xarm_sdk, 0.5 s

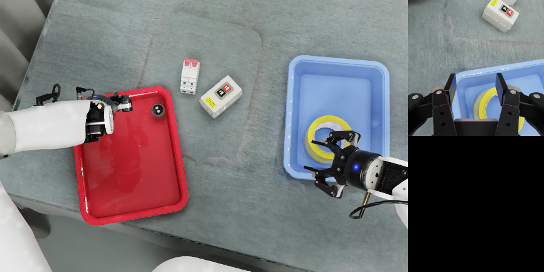R 412 -163 165, 24 64 -73, 97 -7 25, 54. L 451 330 98, 52 18 -84, -33 94 0, 47. Camera 118 9 1237, 25 6 -97, 24 -97 0
right.set_servo_cartesian([412.1, -162.7, 164.8, 161.2, -39.2, 97.9])
right.set_gripper_position(520)
left.set_servo_cartesian([450.6, 330.5, 98.0, 179.8, 33.3, -160.8])
left.set_gripper_position(456)

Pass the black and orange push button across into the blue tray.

right.set_servo_cartesian([412.2, -162.9, 164.9, 161.2, -39.1, 98.0])
right.set_gripper_position(522)
left.set_servo_cartesian([429.3, 360.2, 100.0, 179.9, 32.9, -158.1])
left.set_gripper_position(443)
